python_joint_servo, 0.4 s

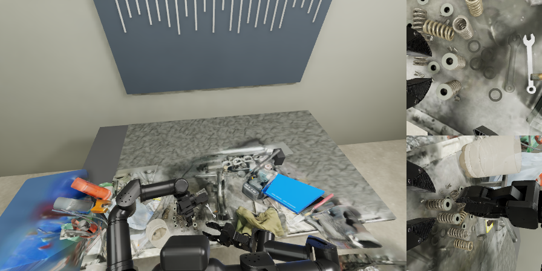R joints -44 -87 94 -140 -44 -7 -6, 285 -80 76, 46 79 -40, 87 -50 0, 37. L joints 80 164 77 -90 146 77 50, 342 29 69, -3 5 -100, -89 -46 1, 32. Camera -83 -59 1214, 70 -3 -71, -6 -100 -2
right.servo_j([-0.766, -1.521, 1.640, -2.439, -0.770, -0.121, -0.101])
right.gripper.move(0.037)
left.servo_j([1.404, 2.867, 1.335, -1.575, 2.548, 1.340, 0.877])
left.gripper.move(0.032)

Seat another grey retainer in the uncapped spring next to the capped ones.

right.gripper.move(0.038)
left.servo_j([1.451, 2.851, 1.414, -1.644, 2.286, 1.426, 0.683])
left.gripper.move(0.033)
